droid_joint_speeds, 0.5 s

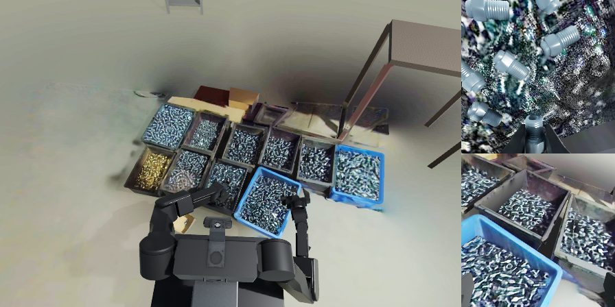R joints 9 28 -12 -104 -14 11 28, 423 -378 336, 93 -1 -36, 9 -96 27, 99. L joints 44 -12 -79 66 55 21 -65, 444 24 151, 9 -6 -99, -57 -82 0, 15. Camera -160 -41 1577, 55 1 -84, 4 -100 1

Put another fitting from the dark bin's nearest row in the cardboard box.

[0.00, 0.00, 0.00, 0.00, 0.00, 0.00, 0.00, 0.01, -0.17, -0.71, 0.04, 0.70, 0.01, -0.01, 0.10, 1.00]
